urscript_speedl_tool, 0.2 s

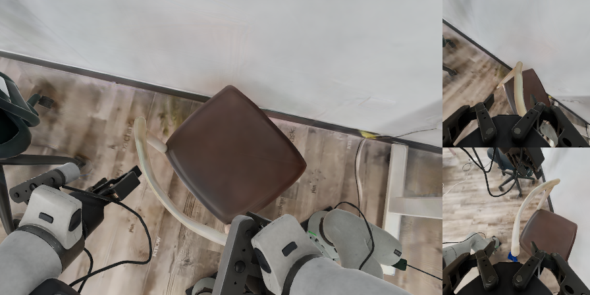R 15 543 -92, -43 90 10, 29 3 96, 87. L -213 572 50, 23 79 57, 87 -42 24, 87. Camera 1295, 0 98 19, 100 0 0

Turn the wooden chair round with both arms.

speedl(in_tool([-0.002, -0.033, 0.066, -0.06, -0.09, -0.02]), a=5) # right
rq_move(1) # right
speedl(in_tool([0.022, 0.002, 0.078, -0.10, -0.02, 0.02]), a=5) # left
rq_move(1) # left
